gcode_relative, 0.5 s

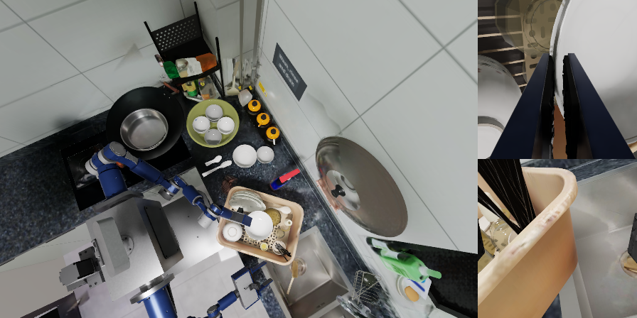R 387 -400 171, 93 -1 -36, -11 -95 -28, 86. L 406 -137 164, 29 -38 -88, 64 -61 47, 4. Camera 391 -93 1353, 12 23 -97, 89 -46 0

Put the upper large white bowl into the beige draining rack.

T2 G91 G1 X-0.7 Y2.5 Z-5.3 A-0.3 B-0.2 C-0.1 S0.0
